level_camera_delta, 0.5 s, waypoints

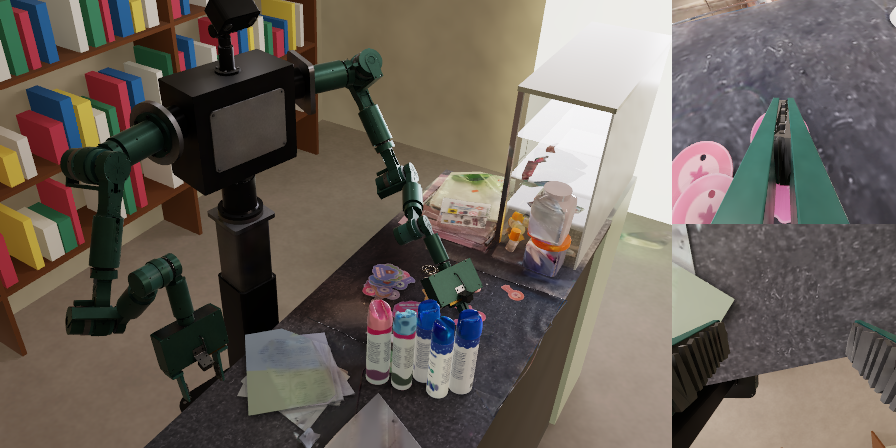R -293 1135 1033, 14 97 -17, -72 -2 -69, 80. L 363 1256 1356, 40 70 -59, -83 0 -56, 0. Base. Camera 1281, 0 56 83, 100 0 0

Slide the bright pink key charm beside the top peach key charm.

R500500500 L513500479499500501500
